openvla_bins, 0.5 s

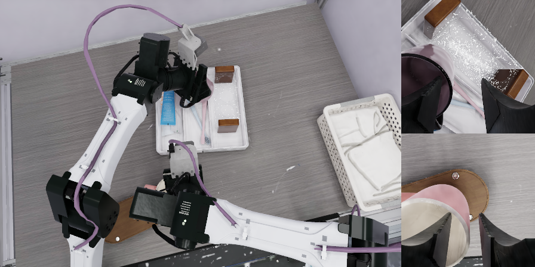R -36 141 655, -7 -25 97, 99 -12 4, 32. L 7 -132 720, 74 -22 64, 63 57 -53, 48. Camera 774, -2 -28 -96

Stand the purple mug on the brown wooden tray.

140 103 91 122 121 137 92 128 128 129 128 128 128 136
